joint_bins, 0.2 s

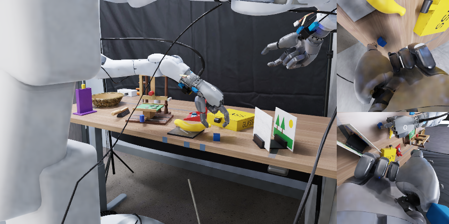R joints -103 -72 56 -85 40 -16 65, 407 -466 312, -8 91 -41, -69 25 68, 51, tips -50 -136 238, -49 -197 237, -20 -146 137, 1 -147 132, 19 -153 122. L joints 22 1 67 -83 69 -24 -35, 352 -305 64, 4 -8 -100, 39 -92 9, 51, tips -39 141 235, -39 203 236, -8 146 136, 12 148 131, 31 154 121. Camera -554 -615 336, 85 48 -23, 50 -87 1

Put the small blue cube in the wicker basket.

128 128 128 128 128 128 128 136 128 128 128 128 128 128 128 128 128 128 128 128 128 128 128 124 122 129 139 126 124 129 133 128 128 128 128 128 128 128 128 128 128 128 128 128 128 128
